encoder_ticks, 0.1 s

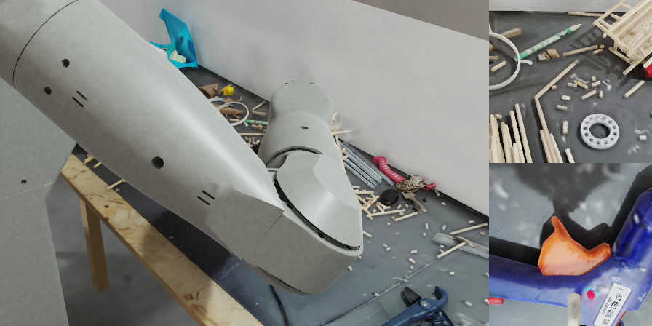R joints -38 -48 65 104 31 -34 80, 476 -181 74, -1 0 -100, 97 25 -1, 4. L joints -31 4 2 -126 5 26 0, 450 233 163, 94 -2 -34, -2 -100 1, 89. Camera -136 -877 703, 51 70 -49, 81 -59 0
1619,1501,2783,3226,2397,1656,2963,4,1697,2088,2072,611,2103,2340,2046,89

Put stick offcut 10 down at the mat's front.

1630,1504,2796,3270,2415,1622,2967,0,1697,2089,2074,609,2104,2343,2047,89
